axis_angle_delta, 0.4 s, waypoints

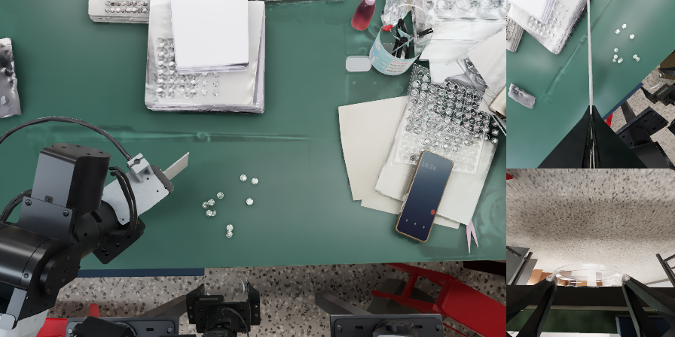R 85 58 -53, 53 -1 -85, -1 100 -2, 92. L 224 195 213, 34 -4 -94, -74 -62 -24, 1. Camera 144 2 797, 23 0 -97, -1 -100 0

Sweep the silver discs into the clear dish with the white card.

right position: 0.6 0.6 0.7; rotation: 0.96 -0.14 0.23 1.4; gripper: 8.7
left position: -0.3 -0.2 0.2; rotation: -0.78 0.11 -0.61 0.8; gripper: 0.0
